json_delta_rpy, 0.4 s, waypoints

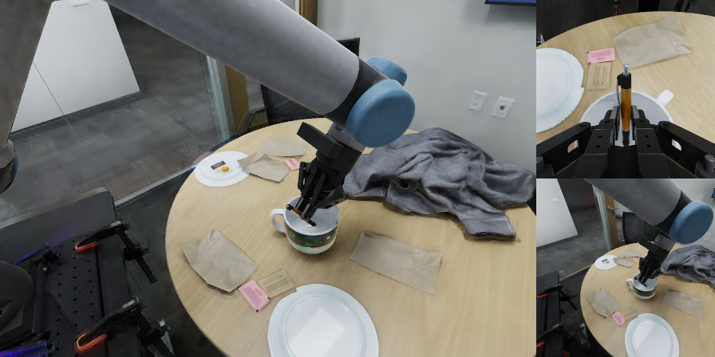R 561 -101 112, -56 2 -83, 3 100 0, 13. Camera 316 -423 524, 35 69 -63, 86 -51 -8

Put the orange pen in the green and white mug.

{"arm": {"position": {"x": -2.2, "y": 1.4, "z": -24.0}, "rotation": {"roll": 0.1, "pitch": 0.4, "yaw": 0.0}, "grip": 0.00}}
